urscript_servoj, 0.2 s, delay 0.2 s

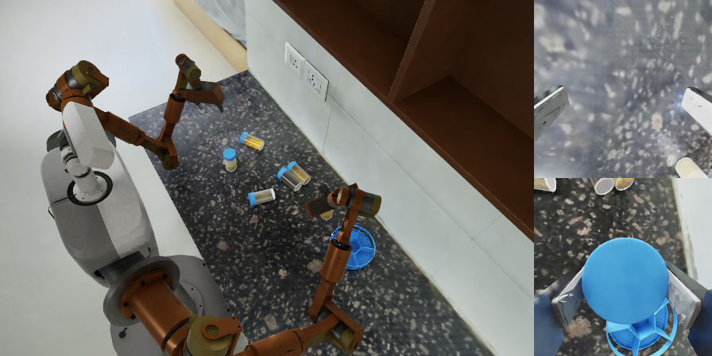R joints 153 -79 -97 -90 45 115 -38, 531 -164 169, 24 35 -91, 96 -19 18, 47. L joints 45 102 -105 -117 15 136 -37, 429 467 98, 26 2 -96, 64 -75 16, 84. Camera 73 -543 1185, 29 46 -84, 85 -52 0
servoj([2.6748, -1.3746, -1.6953, -1.5661, 0.7887, 2.0039, -0.6548]) # right
rq_move(113) # right
servoj([0.7921, 1.7803, -1.8326, -2.0382, 0.2671, 2.3656, -0.6387]) # left
rq_move(0) # left

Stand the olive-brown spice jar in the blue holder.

servoj([2.6414, -1.2289, -1.5982, -1.4585, 0.8211, 1.9486, -0.9176]) # right
rq_move(250) # right
